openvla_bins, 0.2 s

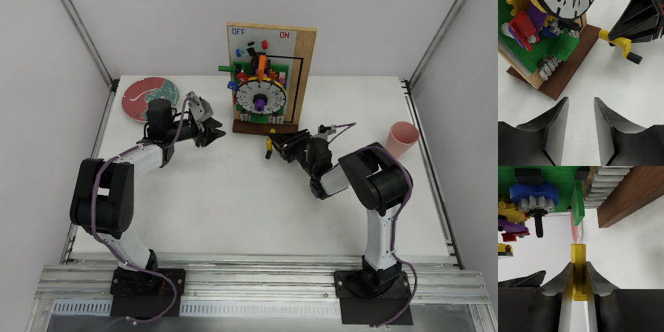R 80 -91 1042, -48 -65 59, 18 59 79, 15. L -89 -112 989, 89 -26 38, 40 86 -33, 30. Camera 962, -1 -50 -87

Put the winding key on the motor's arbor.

122 121 131 132 117 124 0 128 127 128 128 128 128 85
